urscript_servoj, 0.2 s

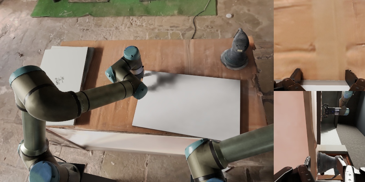R joints 19 -24 58 -36 -43 -88, 484 -745 24, 47 88 -1, 0 1 100, 56. L joints 48 -55 94 -129 -90 55, 567 19 1, 0 1 -100, 99 -11 0, 87. Camera -9 -195 1073, 43 19 -88, 11 -98 -16
servoj([0.3308, -0.4194, 1.0120, -0.6223, -0.7547, -1.5405]) # right
rq_move(92) # right
servoj([0.8385, -0.9625, 1.6461, -2.2537, -1.5776, 0.9644]) # left
rq_move(0) # left

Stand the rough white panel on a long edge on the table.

servoj([0.3343, -0.4042, 1.0142, -0.6340, -0.7518, -1.5408]) # right
rq_move(91) # right
servoj([0.8157, -0.9292, 1.5834, -2.2243, -1.5777, 0.9678]) # left
